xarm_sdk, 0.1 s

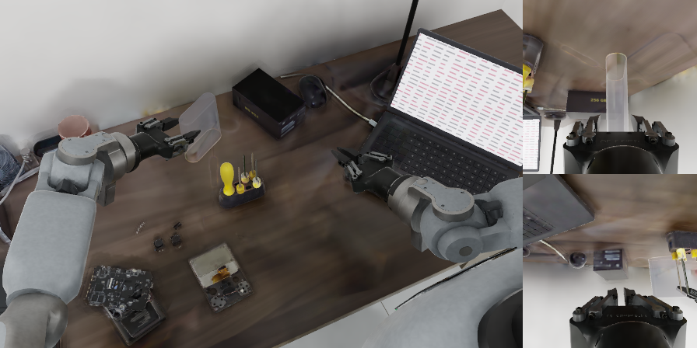R 460 -134 141, 89 14 -42, -16 99 0, 11. L 659 104 110, 42 -76 -50, 87 49 0, 48. Camera 5 233 971, 48 -22 -85, -41 -91 0
right.set_servo_cartesian([460.0, -134.2, 141.4, -179.7, 64.9, -170.5])
right.set_gripper_position(92)
left.set_servo_cartesian([659.0, 104.3, 109.6, 179.9, 60.2, 119.0])
left.set_gripper_position(401)

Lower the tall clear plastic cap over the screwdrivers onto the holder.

right.set_gripper_position(100)
left.set_servo_cartesian([666.5, 95.5, 102.4, 179.8, 60.0, 119.1])
left.set_gripper_position(396)
